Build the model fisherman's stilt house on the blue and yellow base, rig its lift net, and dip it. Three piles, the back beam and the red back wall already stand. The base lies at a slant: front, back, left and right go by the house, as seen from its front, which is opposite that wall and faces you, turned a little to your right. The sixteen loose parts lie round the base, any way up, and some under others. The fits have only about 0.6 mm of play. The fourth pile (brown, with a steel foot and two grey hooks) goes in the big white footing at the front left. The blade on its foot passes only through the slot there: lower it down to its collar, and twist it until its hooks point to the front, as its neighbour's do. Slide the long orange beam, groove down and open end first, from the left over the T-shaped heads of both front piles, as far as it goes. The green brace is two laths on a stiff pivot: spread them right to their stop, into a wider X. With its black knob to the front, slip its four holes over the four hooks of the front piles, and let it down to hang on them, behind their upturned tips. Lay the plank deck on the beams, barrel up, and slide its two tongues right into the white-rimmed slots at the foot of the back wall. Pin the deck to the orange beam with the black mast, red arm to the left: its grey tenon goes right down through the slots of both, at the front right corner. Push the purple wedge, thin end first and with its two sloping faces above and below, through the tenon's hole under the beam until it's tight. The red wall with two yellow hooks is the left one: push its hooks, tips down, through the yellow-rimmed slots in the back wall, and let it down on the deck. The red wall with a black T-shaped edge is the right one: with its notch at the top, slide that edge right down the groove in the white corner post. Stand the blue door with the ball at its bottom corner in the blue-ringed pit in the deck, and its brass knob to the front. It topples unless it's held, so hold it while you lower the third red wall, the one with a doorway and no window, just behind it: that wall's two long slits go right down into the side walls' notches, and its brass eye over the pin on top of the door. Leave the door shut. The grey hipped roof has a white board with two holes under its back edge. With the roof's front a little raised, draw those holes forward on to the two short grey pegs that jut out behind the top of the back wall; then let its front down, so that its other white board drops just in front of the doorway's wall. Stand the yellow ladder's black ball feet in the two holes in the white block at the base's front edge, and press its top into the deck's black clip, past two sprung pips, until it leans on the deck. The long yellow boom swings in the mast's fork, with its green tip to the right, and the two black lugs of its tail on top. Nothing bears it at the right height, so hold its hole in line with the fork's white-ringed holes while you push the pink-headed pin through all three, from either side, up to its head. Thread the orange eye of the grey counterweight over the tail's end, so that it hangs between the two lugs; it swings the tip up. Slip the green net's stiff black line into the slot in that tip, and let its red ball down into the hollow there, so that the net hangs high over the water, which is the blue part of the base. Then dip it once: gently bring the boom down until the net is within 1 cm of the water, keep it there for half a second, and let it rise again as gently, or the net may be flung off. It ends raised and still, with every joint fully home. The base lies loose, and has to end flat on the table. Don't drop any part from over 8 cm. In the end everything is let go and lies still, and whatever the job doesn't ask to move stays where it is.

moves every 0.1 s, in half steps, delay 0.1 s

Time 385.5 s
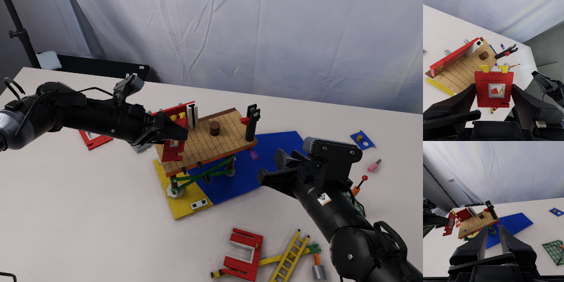C552 R532620336477536590594532511024 L484629352579558520560430461071

R418486532520496511500 L533462527482480475490
R417488528520496509500 L531462525482482477490
R417488524520498511500 L528464524482482477490
R416490518522500511500 L526466522482482477490
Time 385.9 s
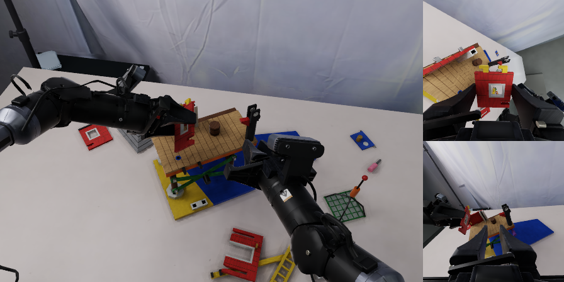C552 R517619340471526592592534519024 L488623356584550522554420474071

R417492516522502511500 L524468520482482477490
R447494513515502508500 L517476515487488482490
R456494513513504508500 L514480512489490486490
R458496513512504508500 L514484510490490488490
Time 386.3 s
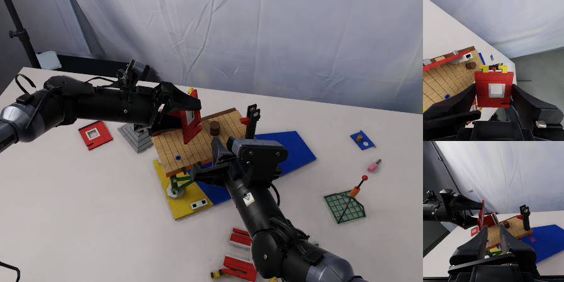C552 R505618341469516594590536524024 L491620358586543525548414485071

R455496511513504508500 L513484508490492488490
R461498511511502506500 L512484508490492489490
R477500508507502505500 L509488507493494493490
R487500516505502503500 L507492505497496494490
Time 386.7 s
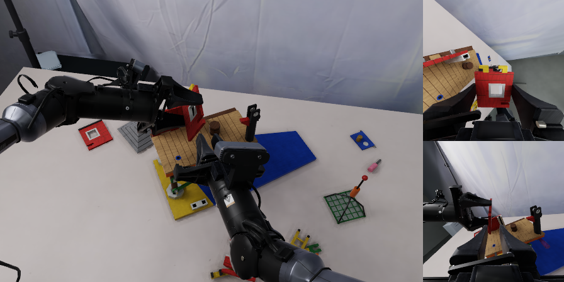C552 R498618343469509595589537526024 L492618359588540526544410491071

R491500522 L507494503
R494500523 L505496503
R496500523 L505498503
R496500525 L503498504
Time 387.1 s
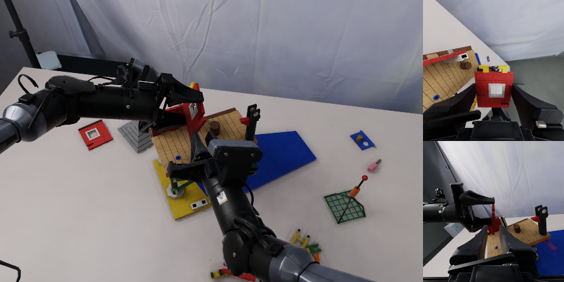C552 R495618344469507595589538526024 L493617360588539527542409493071

R496502525
R498504523
R499504516
R500506512
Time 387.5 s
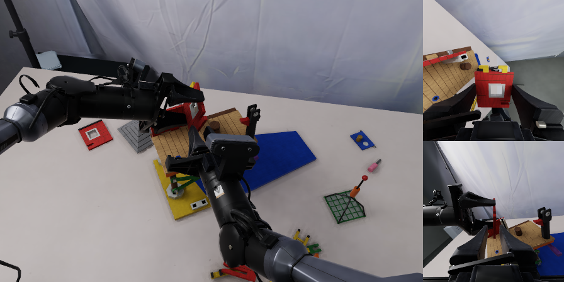C552 R494617347469506595589538526024 L493617360588538527542409493071

R502506510
R501506508
R501504508
R501504508
R501504506
R501504504
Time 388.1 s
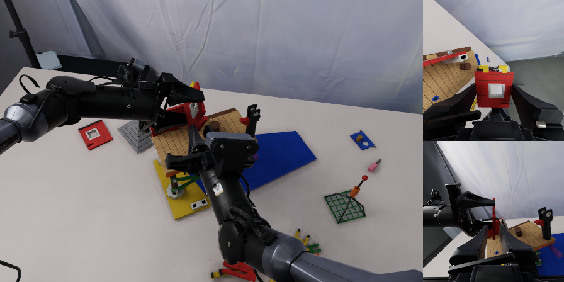C552 R494618348469506595589538526024 L493617360588538527542409493071

hold
hold
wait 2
R496500511
R491500522502500500500
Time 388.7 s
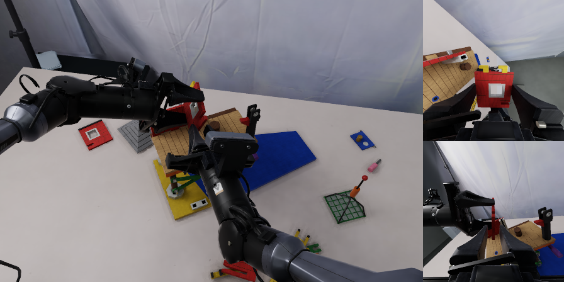C552 R494618349469507595589538526024 L493617360588538527541409493071

R493500517
R493502517
R493502517
R493502519
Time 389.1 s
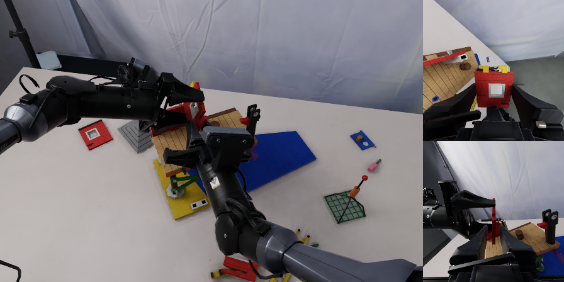C552 R493618352469506595589537526024 L493617360588538527541409493071

R496500513
R496500513
R494500513
R494500515
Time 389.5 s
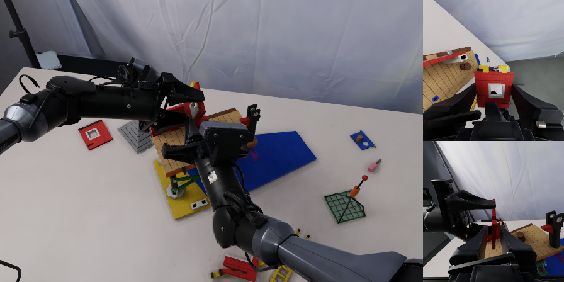C552 R492619355469506595589537526024 L493617360588538527541409493071

R495500517
R496500511
R499500504
hold
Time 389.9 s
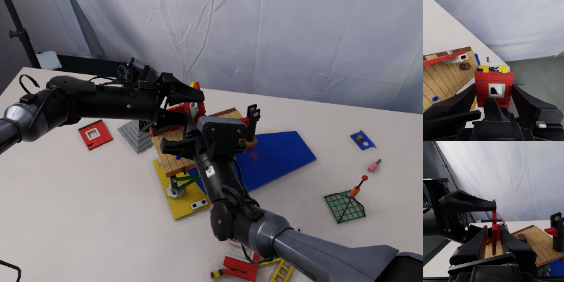C552 R491619357469506595589537526024 L493617360588538527541409493071

hold
R500500500500500500476
R500500500500500500476
R500500500500500500490
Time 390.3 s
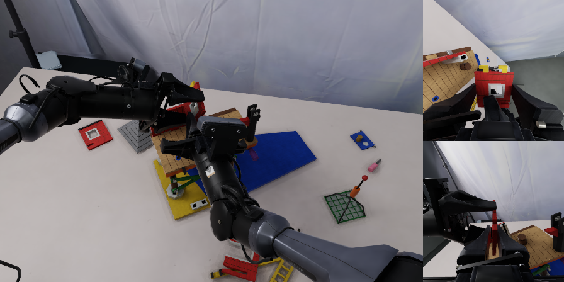C552 R491619357469506595589537526008 L493617360588538527541409493071

hold
hold
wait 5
L500500500500500500518
L502500500500500500518
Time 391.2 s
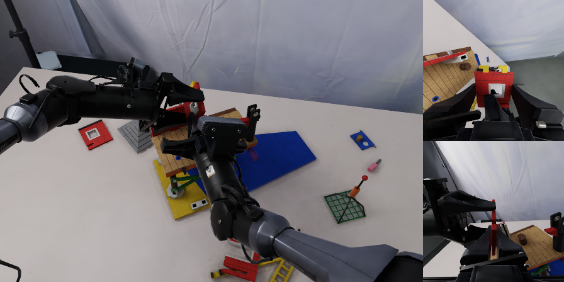C552 R491619357470506595589537526006 L493617360588538527541409493071

L502500500500500500515
hold
L473492494
L443482489
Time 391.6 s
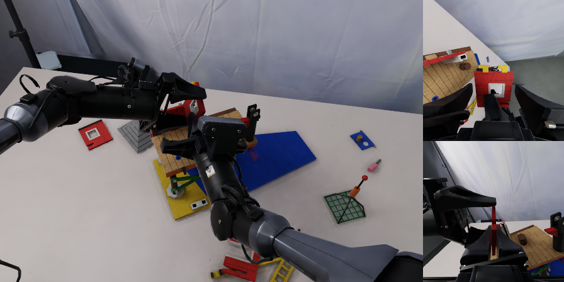C552 R491619357470506595589537526006 L493617360588538527541409493087

L451484488
L453486487490494500500
L459490486482490499500
L459494486469482495500
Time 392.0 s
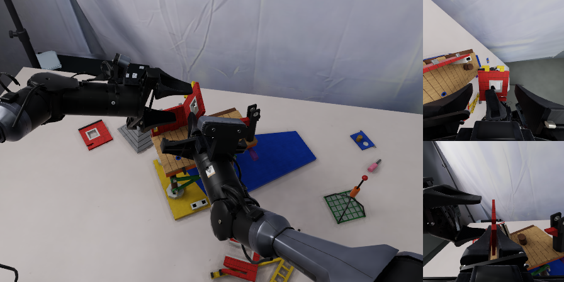C552 R491619357470506595589537526006 L487614360588537529541409493087

L460496492464478492500
R480514489497496492496 L464500494460476490500
R462528478495490485496 L467500495460474490500
R453548473490486475496 L469502495458474491500
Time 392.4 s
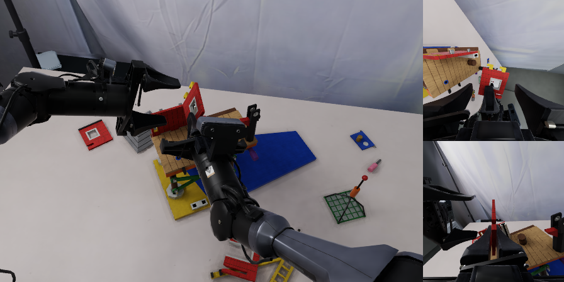C552 R491619357469506595589536527006 L482613359587539531536408514087

R455560473487486468496 L469502497460474490500
R460566480486488464496 L469504499460472488500
R465566487489488461496 L470504501460472488500
R465562496496492462496 L470506501460470488500
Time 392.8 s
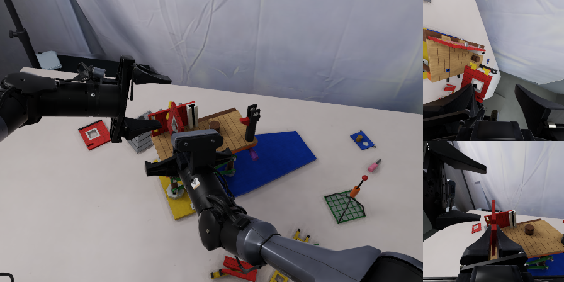C552 R482629352462519590592519535006 L478613359585541534525413541087

R464560500502496465496 L470506501460470488500
R470552513506500477496 L470506501462470488500
R478546524508500487496 L467508499461472486500
R491526522506502497496 L467508499461472486500
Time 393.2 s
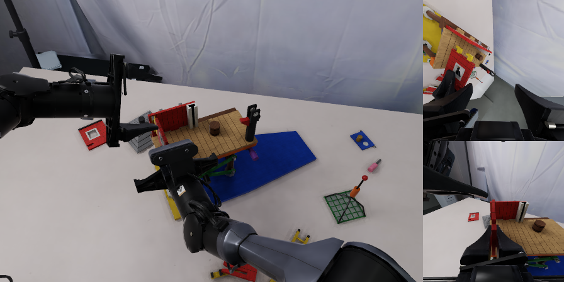C552 R476638351462526589592502539006 L475613359583542537513421560087

R503508516 L469508499461470486500
R508496511501504504496 L469508499461470486500
R510494511501506504496 L469510499461470486500
R510494512500506502496 L467510499463470486500
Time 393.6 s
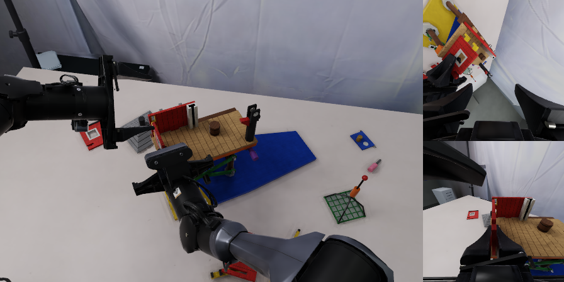C552 R474643353462526589592499540006 L471614359580544541495437578087

R512498510498506502496 L467512499463470486500
R512500510498506502496 L467512499463470486500
R512502508498504502496 L467512499463470486500
R512500508 L469512499463468484500
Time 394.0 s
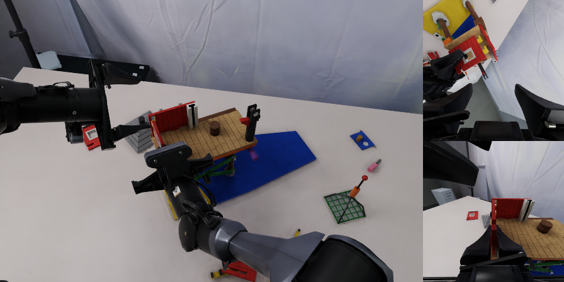C552 R474642353462526589592499540006 L467615359578545544478455586087

R512500508499504504496 L467514499463468484500
R509500507 L467514497463468484500
R507500505 L467514497465470486500
R505500503 L475512496474478490500
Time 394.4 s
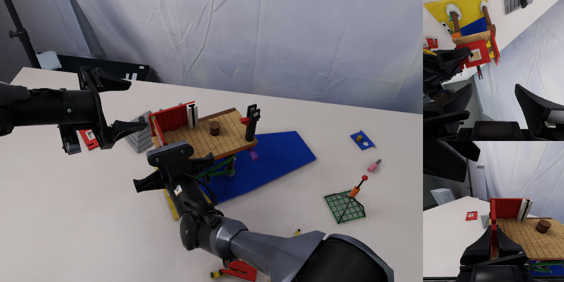C552 R475642354463526589592499539006 L464616359575547547460476588087

L477512496478480489500
L475514496476478490500
L475512496476478490500
L475510498476478490500
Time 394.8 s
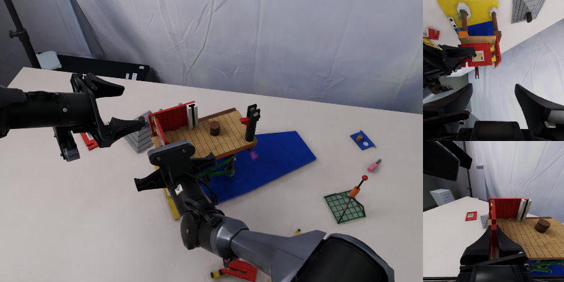C552 R475642354463526589592500538006 L461617359573549548450490586087

L477512496478480489500
L481510497485484494500
L485508496491490497500
L487506496496494501500
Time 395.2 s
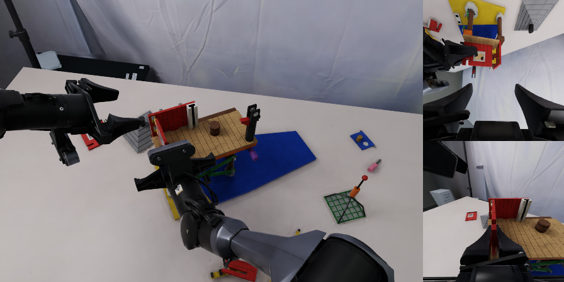C552 R475642354463526589592500538006 L459618359571550549443501582087

L489506496
L489506496
L489506496
L491504497
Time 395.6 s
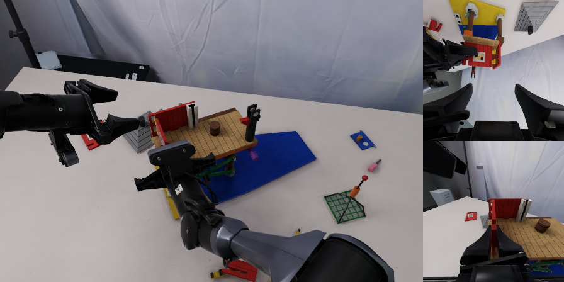C552 R475642354463526589593500538006 L459619358571550550442502581087

L496502499
hold
hold
hold
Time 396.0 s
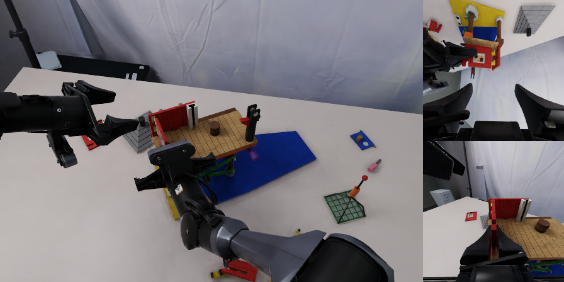C552 R475642354463525589593500538006 L458619358570551550441502581087

hold
R492498501502498498496
R487496504
R487496504504496499496
R488494502
R492494501
R496496503500500500496
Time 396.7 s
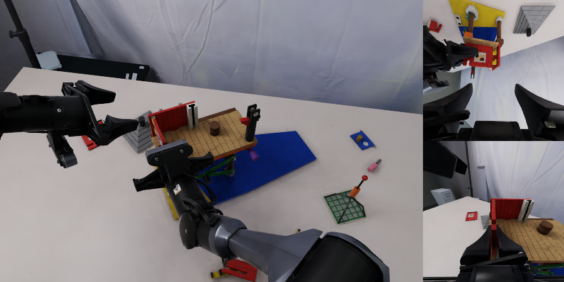C552 R474642355462525589592498539006 L458619358570551550441502581087

R499498504498502502496
R499498504
R500502502
R499502508
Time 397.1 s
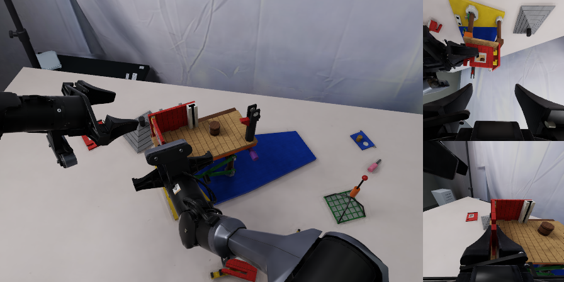C552 R473642355462524589592499540006 L458619358570551550441502581087

R496500513
R496500515
R497500509
R497500505
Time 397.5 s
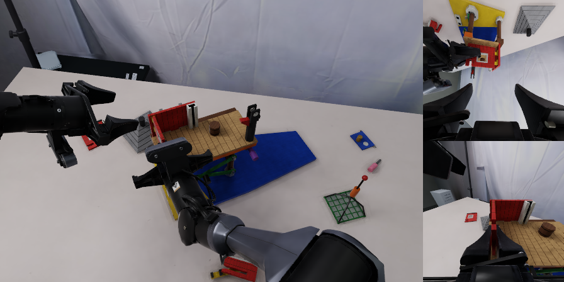C552 R473642357463524589592499539006 L458619358570551550441502581087

hold
hold
R497500505
R493500507
R494500511
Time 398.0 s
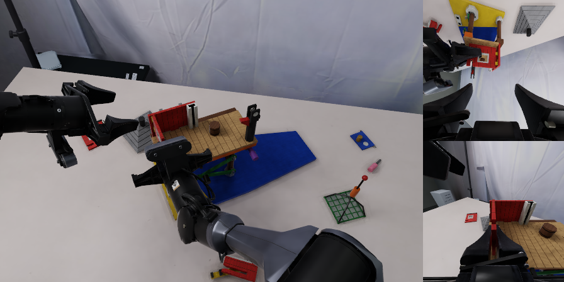C552 R473642357462524589592500539006 L458619358570551550441502581087

R494500513
R496500511
R497500507
R496500503
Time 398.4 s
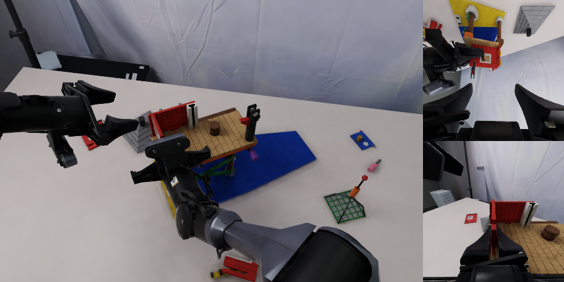C552 R472642359463525589592500539006 L458619358570551550441502581087

R498500502
hold
hold
hold
hold
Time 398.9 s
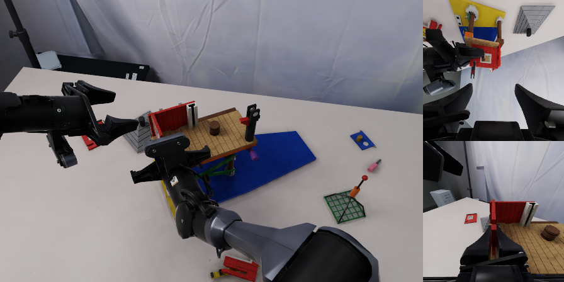C552 R472642359463525589592500539006 L458619358570551550441502581087

hold
hold
R494506499
R492510499
R492514499
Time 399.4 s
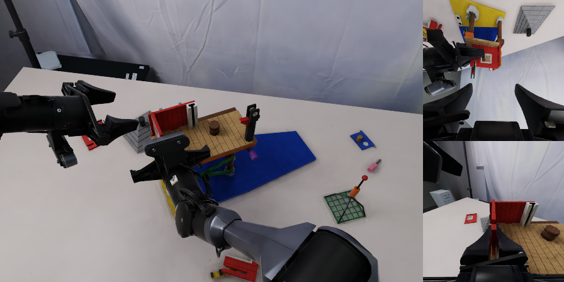C552 R472642359463525589592500538006 L458619358570551550441502581087

R491518497
R493516495
R493516495
R493514493
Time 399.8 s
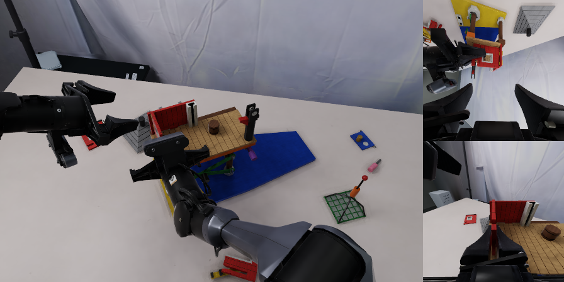C552 R472643360463524590593500538006 L458619358570551550441502581087

R495512493
R495512493
R495512493
R495512493
R495512495
R497510496
R497510496
R497510496
R497510496
R497510496
R497510496
R499510496
R497510496
R497510496
R497510496
R498502498
R498494498496500499496
R496490501
R496484503
R496484501
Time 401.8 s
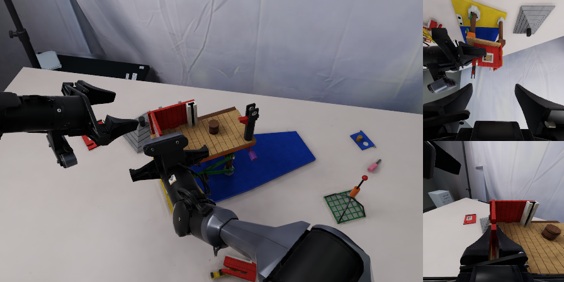C552 R472643360464525590593500537006 L458619358570551550441502581087

R496486499
R498488498
R498490498500500500496
R498490498
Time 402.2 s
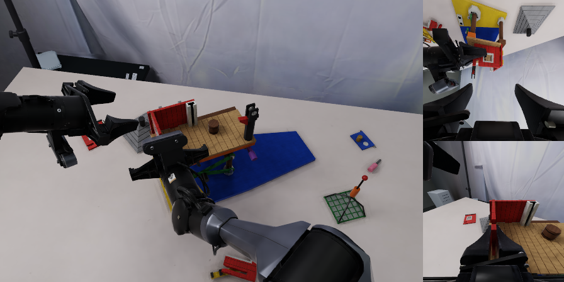C552 R471643361464525590593500537006 L458619358570551550441502581087

R498490498
R498496498
R498502498
R498504498
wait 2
R500496498
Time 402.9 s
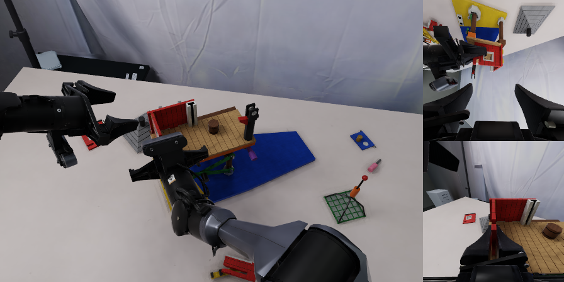C552 R471644361465525590593500537006 L458619358570551550441502581087

R500496498
R500496498
R500496498
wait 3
R500496500502500500514 L500500500500500500509
R500496500500500500513 L500500500500500500509
R500498500500500500509
R502498502
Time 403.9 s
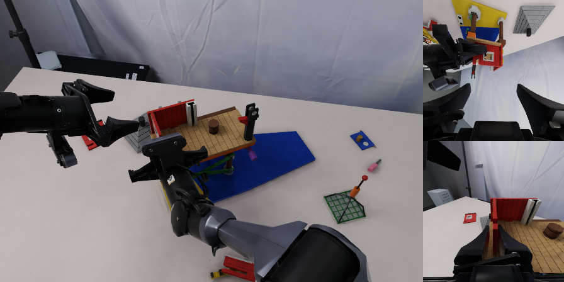C552 R471644360464526590593500537016 L458619358570551550441502581096

R514488477 L491516508502504510500
R524482451 L484530513503508520500
R534472436 L475546520505516532500
R536462433503504506500 L470558525507520539500
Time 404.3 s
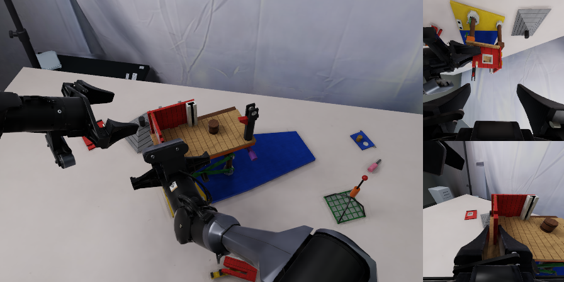C552 R473645355463528589592499539016 L457621359568554549443498582096

R556452456503506504500 L473558523507522541500
R572448480501506504500 L479554518507524539500
R571452498500506502500 L486542512505522530500
R576460508496506501500 L488538512504520526500
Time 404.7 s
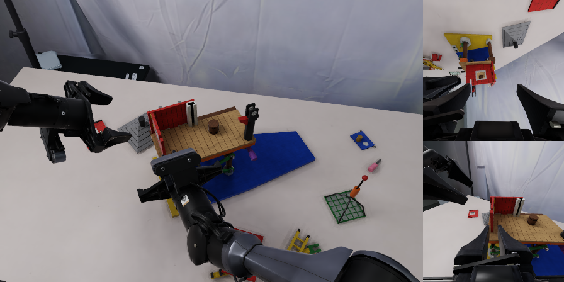C552 R479638347463527589592499539016 L452630362560566545453484587096

R581464509494504499500 L488538510504520526500
R588464508493504497500 L488538510505522528500
R566472507496504499500 L493528507503518520500
R568478505494506499500 L491528510503518520500
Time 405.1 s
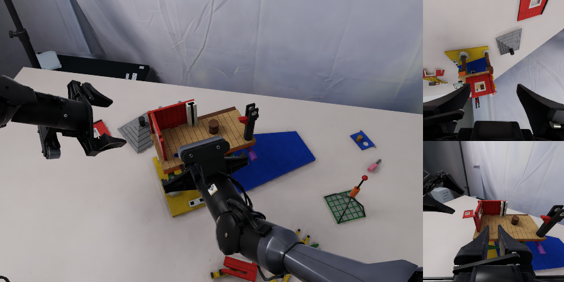C552 R491632347465530588593500537016 L449635364554573541464476590096

R575480502492506499500 L490530512504518522500
R589478501491508497500 L488534512504520526500
R569482503494506499500 L491528510501516520500
R569486499494508499500 L491528510501518520500
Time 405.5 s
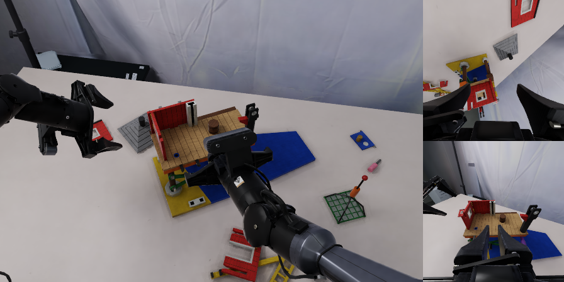C552 R503629348467535588594501535016 L446639365549578539474471592096

R576490493492510499500 L490528512504520522500
R592488491490512500500 L486532512504522526500
R570490494494508499500 L491526510501518520500
R569492490494508499500 L490526512503518520500
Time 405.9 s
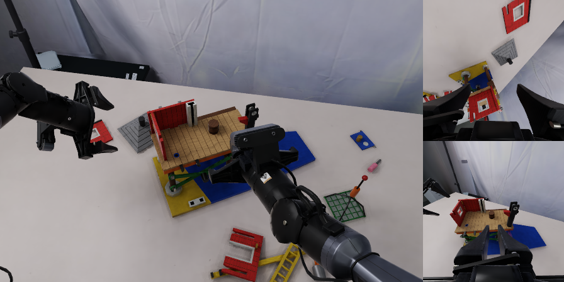C552 R514627346471539587595502531016 L444643366543583536485467593096

R577492485492510499500 L488526514503520520500
R590492481490514500500 L485530517504522524500
R567494487492510499500 L488524514503518520500
R566496483492510499500 L488524514503518520500
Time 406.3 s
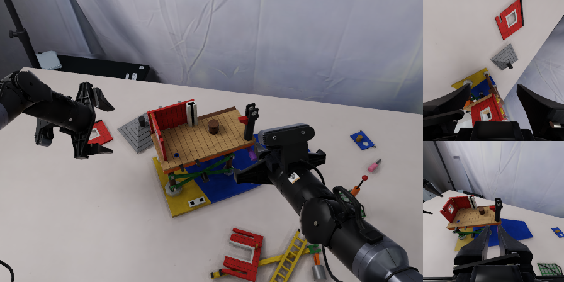C552 R526626344475544586597503526016 L441646368538586534496465594096

R573498478492512499500 L485524519504520522500
R586498471490514500500 L483528521506522525500
R565498477494512499500 L487522516505518519500
R564498473494512499500 L487522518505518519500
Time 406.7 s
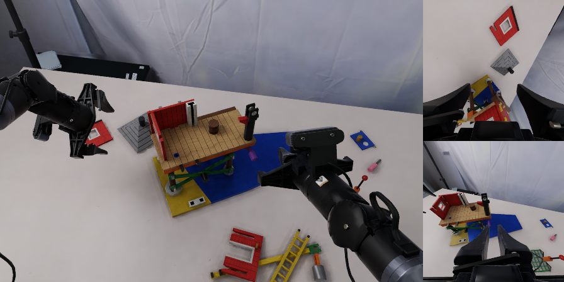C552 R537626340481549585598504520016 L438650370531589532509464593096

R570500468492514499500 L484522523506520521500
R581500462490516500500 L482524527506522525500
R560500472492512501500 L487520520505518519500
R559502466492514501500 L486520523505518519500
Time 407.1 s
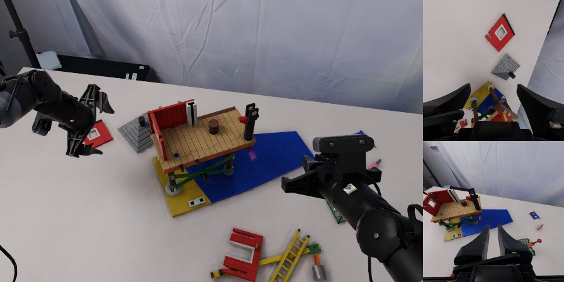C552 R548626335487553584599504513016 L435653373524592532520463591096

R564502459492516501500 L484520525506520521500
R575502451490520502500 L481524530506522523500
R555502465494516501500 L486518523505518519500
R552504459494516501500 L486518525505518519500
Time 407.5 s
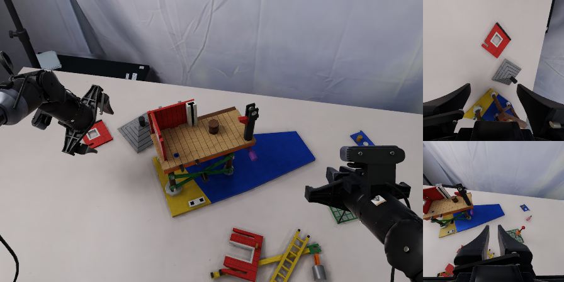C552 R558626328493557582600504505016 L432656375518593532532464588096

R559504450492518501500 L484520527506520521500
R567506440492522501500 L481522532506522523500
R550504457494516501500 L486518525505518519500
R545506454494516499500 L486516527505518519500
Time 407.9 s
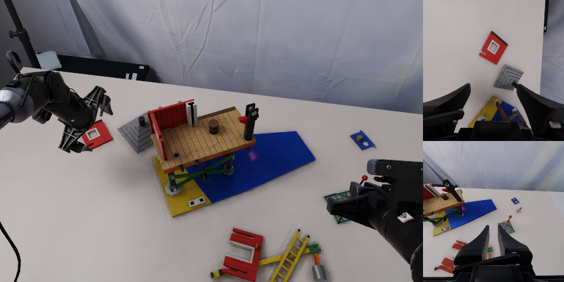C552 R567627320501560580600505495016 L429658379511594532543466584096

R550506445492520499500 L485518529506520521500
R556508432492524499500 L482520536506524523500
R540508449494518499500 L486516527503518520500
R536510445492518499500 L487516529503518520500
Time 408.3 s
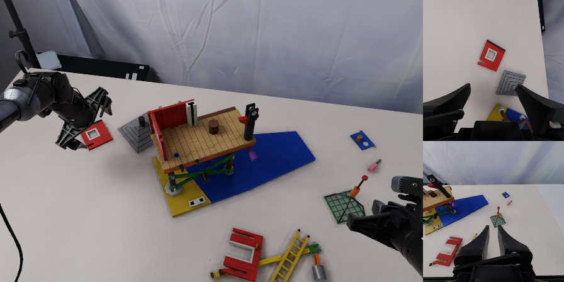C552 R574628312509564577599504485016 L426661382505594533554470579096

R538512437492520499500 L485518531504520522500
R542516426490526500500 L482520536506524523500
R530512446494518499500 L486516527505520519500
R523516443492518499500 L484518535504522524500
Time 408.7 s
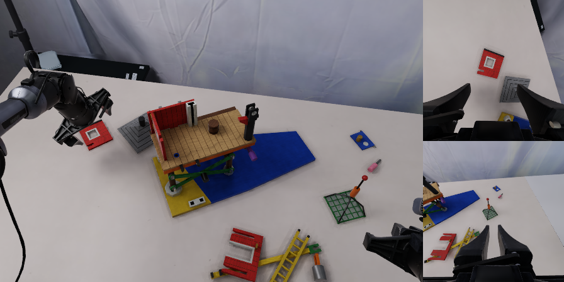C552 R580630301518567572597502474016 L423663386498594535563474573096

R520518440492520499500 L479522542505526528500
R514514451492516499500 L482520537504524524500
R510510472496508499500 L482522537504524524500
R506502489 L482522537504522524500
